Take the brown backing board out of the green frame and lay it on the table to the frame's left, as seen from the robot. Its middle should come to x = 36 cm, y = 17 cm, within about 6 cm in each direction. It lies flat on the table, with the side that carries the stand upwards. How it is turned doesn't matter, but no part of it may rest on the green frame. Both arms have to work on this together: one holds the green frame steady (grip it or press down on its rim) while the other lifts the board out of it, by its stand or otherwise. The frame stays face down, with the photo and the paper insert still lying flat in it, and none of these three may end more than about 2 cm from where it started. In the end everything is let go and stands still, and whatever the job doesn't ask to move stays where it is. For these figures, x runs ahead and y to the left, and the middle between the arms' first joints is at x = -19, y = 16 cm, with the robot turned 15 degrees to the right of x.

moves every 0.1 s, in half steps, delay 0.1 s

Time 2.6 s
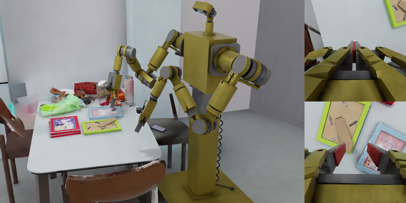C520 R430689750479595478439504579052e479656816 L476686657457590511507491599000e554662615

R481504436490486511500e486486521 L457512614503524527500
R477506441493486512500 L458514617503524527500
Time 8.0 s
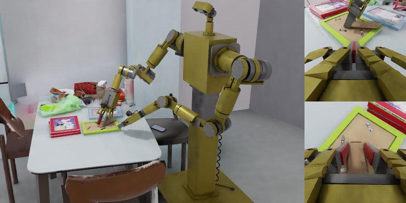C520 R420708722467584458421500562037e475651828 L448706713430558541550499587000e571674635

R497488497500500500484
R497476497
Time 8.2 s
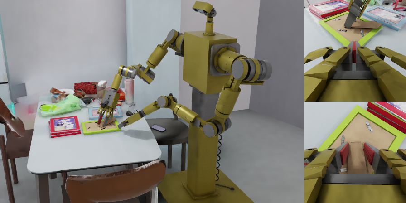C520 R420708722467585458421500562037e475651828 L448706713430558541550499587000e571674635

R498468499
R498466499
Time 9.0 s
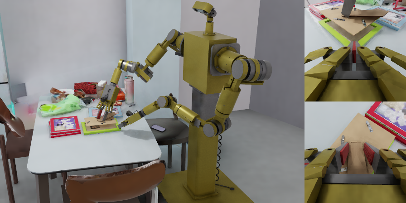C520 R420699722467585459421499561037e472647827 L448706713430558541550499587000e571674635

hold
R503498497 L500492500
R505496493 L500482500
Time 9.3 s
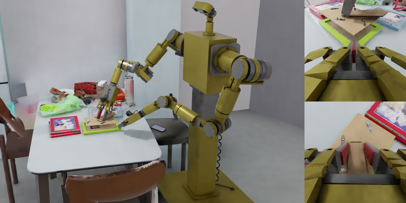C520 R420699722467585459421499561037e472647827 L449706713430559541550499587000e571674635

R507496486500498500490 L518474485499494496500
R511494481500496500490 L537470469498490489500
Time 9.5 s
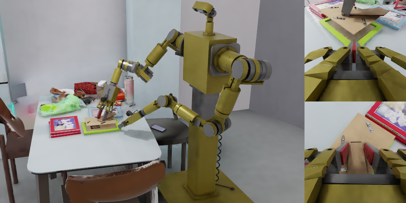C520 R420698722467585459421500561037e472647827 L449706713430559540550499587000e571674635

R521490465500494500490 L544464443499486480500
R530490451500492500490 L546460421498480476500
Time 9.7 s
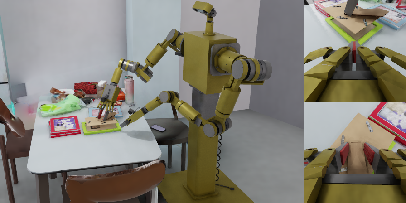C520 R422697720468585458420500560037e471647825 L453703709431563536546499589000e571675636

R541490434500490500490 L545460404496478475500
R547490421500488500490 L545462393497476473500
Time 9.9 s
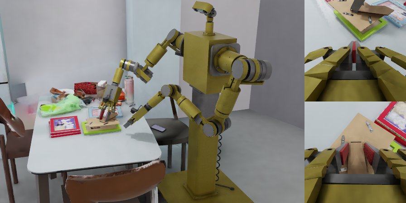C520 R425696715469585457418500558037e471646821 L459700700436570530539495592000e571674636

R556492410500486500490e515512418 L544466390499476474500e460478469
R560496403500486500490e522516410 L542468390498478476500e455474454
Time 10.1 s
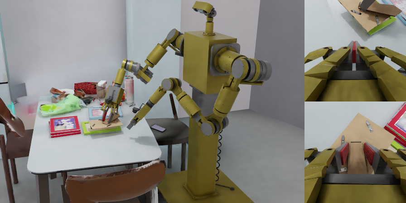C520 R431695704471585456415499553037e471647812 L466695685443579522527492596000e567672635

R564498398499486497490 L541472381496478475500
R563500402500486500490 L542476383496478475500
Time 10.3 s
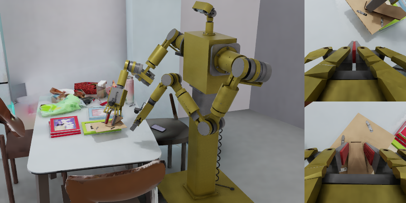C520 R438695693474585454413500549037e473648803 L471692672450585516517491598000e562670630

R560502403500486500490 L543476388495478477500e463470450
R561506401500486500490e529496419 L545478387498478476500e465468437
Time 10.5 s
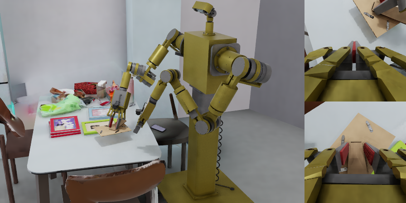C520 R444696683477585453410500544037e475647794 L476690660458590511508491599000e559667627

R560508403500486500490e533494420 L545480380495480477500
R562512403499484497490 L548484383497480478500
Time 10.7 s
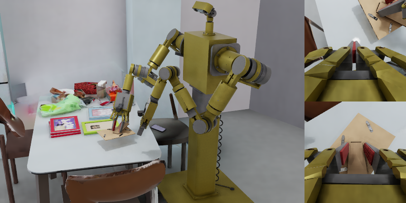C520 R450696672479585452408499540037e478646786 L482688647466594507499492600000e555664621

R556518414500486500490 L551486387497480478500
R549522424500490500490 L551488389497480480500e492478440
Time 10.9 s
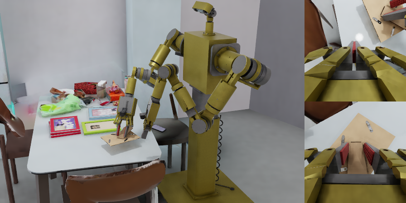C520 R457699662482585451406500534037e481644778 L488687634474596504491493599000e554661617

R539526440500490500490 L553490387498482482500e502480430
R529526455500492500490 L558492385496484482500
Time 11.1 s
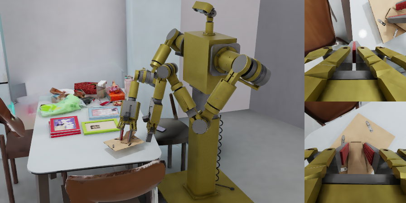C520 R461701656484585450405500532037e484643773 L492686626480598502485495599000e553660612

R518528473500494500490 L561496390496484482500
R512530485 L561496390498484482500
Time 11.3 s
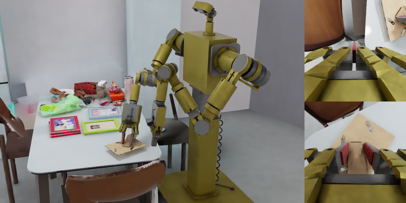C520 R464704650485585450404500528037e486642769 L501685610489599499477498597000e554658605

R506526494 L557498401498486487500
R502522501e497500503 L552500415499490491500
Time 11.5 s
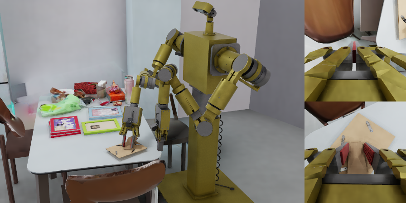C520 R465707649486585450404500527037e488642768 L507685599495600498472500596000e556657599

R500516500e494498504 L542502436498494493500e529494449
R497512501 L532502452499496496500e527494454
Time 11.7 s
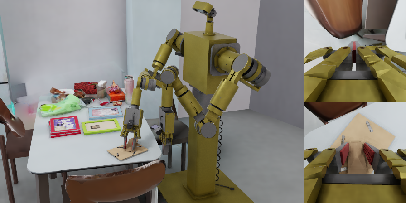C520 R466709648486585449404500526037e488643768 L512685590499600498469502595000e559656594

R500506500 L518500474
L502498494
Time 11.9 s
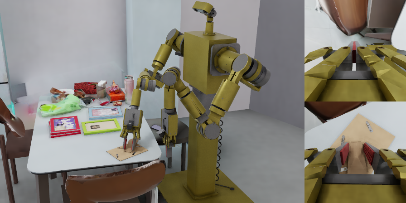C520 R466710648486585449404500526037e487643768 L515685587500600498468502595000e561656590

L498500499
hold
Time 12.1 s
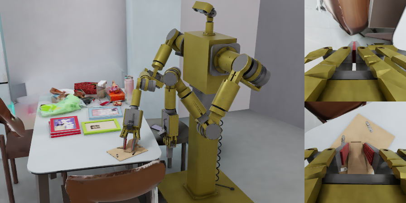C520 R466710648486585449404500527037e487643768 L516685585500600497468503595000e562655589

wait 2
R499500502500498500519
R499498502500498500519
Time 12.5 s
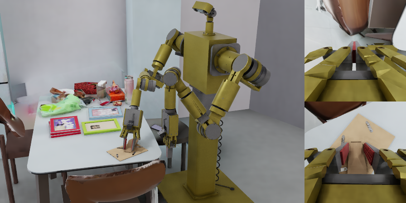C520 R466710648486585449404500526038e487643768 L516685585500600497468503595000e562655589

R501494503500500500516
R501490504500500500505
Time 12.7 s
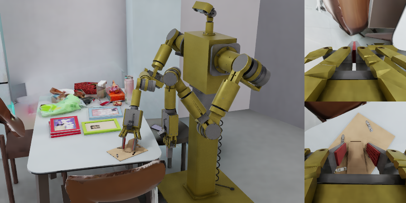C520 R466710649486585449403500526051e487643768 L516685585500600497468503595000e562655589

R503470510500500500516
R505452517500500500516
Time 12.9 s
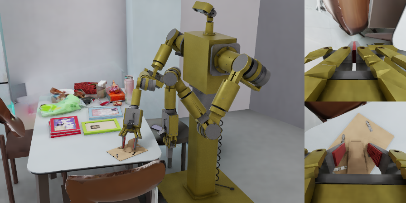C520 R466708650486585450403500526055e487643769 L516685585500600497468503595000e562655589

R506432519498498499526
R505422521500498500518
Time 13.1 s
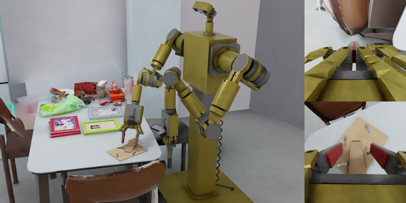C520 R467704651486585450403500526065e486642770 L516685585500600497468503595000e562655589

R502434518500500500512
R502448513
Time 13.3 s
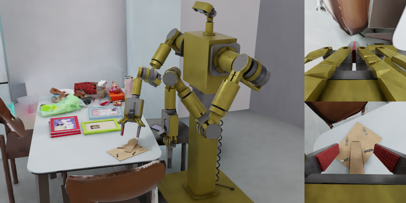C520 R468694654486585450403500526079e483640771 L516685585500600497468503595000e562655589

R502472507
R502492501
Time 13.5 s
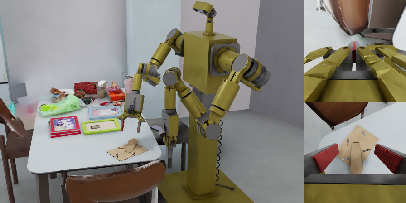C520 R468690655486585450403500526081e482638771 L516685585500600497468503595000e562655589

hold
hold
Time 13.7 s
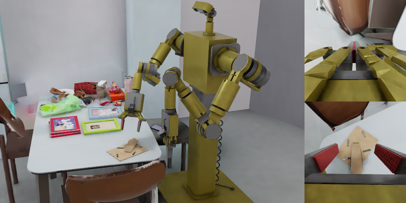C520 R468689655486585449403500526081e482638771 L516685585500600497468503595000e562655589

hold
hold
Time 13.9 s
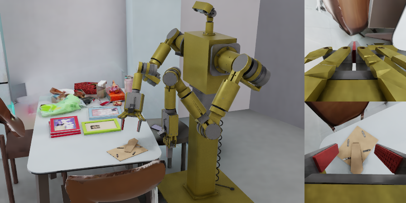C520 R468689655486585449403500526081e482638771 L516685585500600497468503595000e562655589

hold
hold
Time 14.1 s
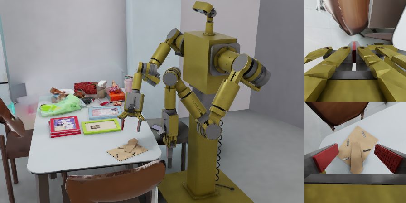C520 R468689655486585449403500526081e482638771 L516685585500600497468503595000e562655589

hold
hold
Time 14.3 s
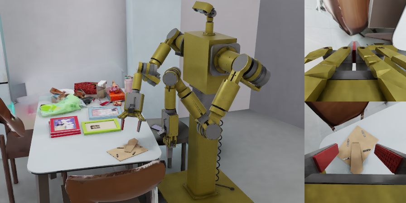C520 R468689655486585449403500526081e482638771 L516685585500600497468503595000e562655589

hold
hold
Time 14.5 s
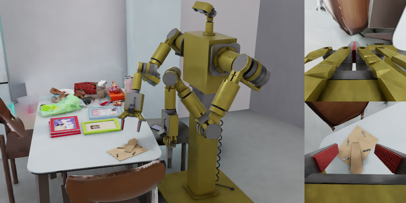C520 R468689655486585449403500526081e482638771 L516685585500600497468503595000e562655589

hold
hold
